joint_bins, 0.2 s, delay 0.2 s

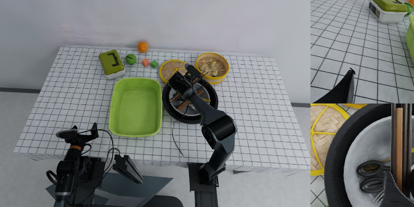R joints 29 103 -85 -35 65 92, 401 -200 159, 39 -35 -85, -75 -66 -7, 22. L joints 3 1 2 0 23 -14, 172 308 117, 93 5 -37, 13 -97 19, 100. Camera -107 -42 908, 47 1 -88, 4 -100 1

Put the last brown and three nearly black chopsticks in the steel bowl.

128 135 130 129 124 130 0 128 128 128 128 128 128 255
